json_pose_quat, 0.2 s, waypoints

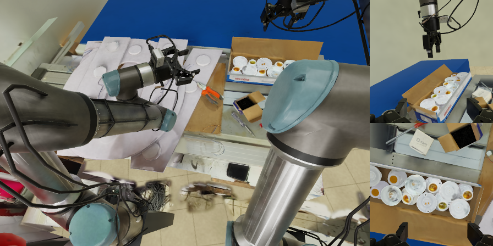R 781 -216 266, 13 2 -99, -16 99 -1, 88. L 578 86 267, 62 -75 -23, -79 -57 -23, 88. Camera 78 -7 752, 44 15 -89, 17 -98 -8
{"right": {"position": [0.781, -0.216, 0.266], "rotation": [0.066, -0.080, 0.995, 0.003], "gripper": 0.088}, "left": {"position": [0.578, 0.086, 0.267], "rotation": [0.196, 0.663, -0.419, 0.589], "gripper": 0.088}}

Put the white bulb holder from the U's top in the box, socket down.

{"right": {"position": [0.777, -0.221, 0.274], "rotation": [0.071, -0.068, 0.995, 0.005], "gripper": 0.087}}
